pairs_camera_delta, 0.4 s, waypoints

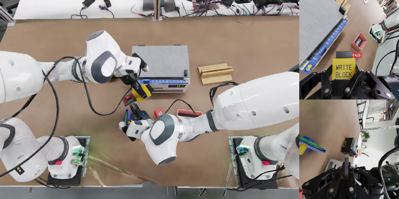R -95 6 754, -45 -60 66, -28 -61 -74, 12. L -39 -34 771, 42 51 75, 44 60 -66, 72. Camera 938, -2 -32 -95

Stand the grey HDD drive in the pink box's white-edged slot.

R: position x=-23 y=+14 z=-3 rotation rx=+0.0 ry=+0.0 rz=+0.0 grip=-12 | L: position x=+25 y=-14 z=+4 rotation rx=+0.1 ry=-0.1 rz=+0.1 grip=-40
